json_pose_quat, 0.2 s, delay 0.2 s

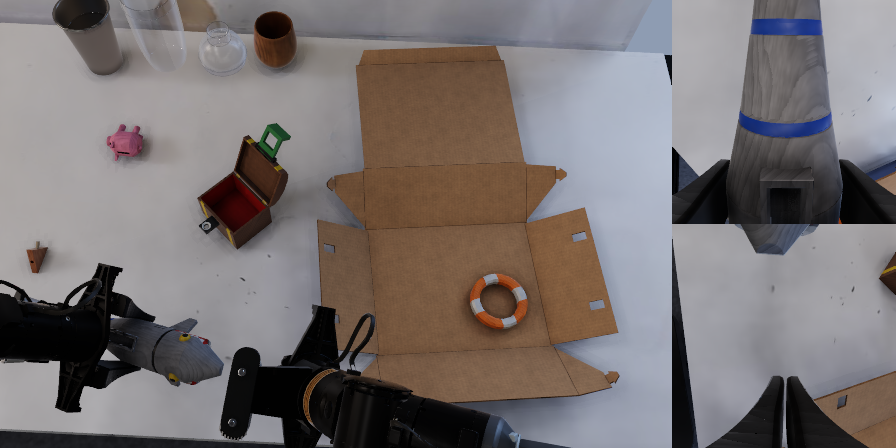R 141 54 172, 34 37 -86, 94 -14 31, 1. L 182 248 124, 19 -45 -87, 94 -19 30, 54. Camera -3 3 857, 44 1 -90, 5 -100 2
{"right": {"position": [0.141, 0.054, 0.172], "rotation": [0.023, -0.708, -0.656, -0.260], "gripper": 0.001}, "left": {"position": [0.182, 0.248, 0.124], "rotation": [0.242, 0.767, 0.590, -0.062], "gripper": 0.054}}

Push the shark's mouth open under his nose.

{"right": {"position": [0.136, 0.087, 0.182], "rotation": [0.054, -0.710, -0.641, -0.288]}, "left": {"gripper": 0.038}}
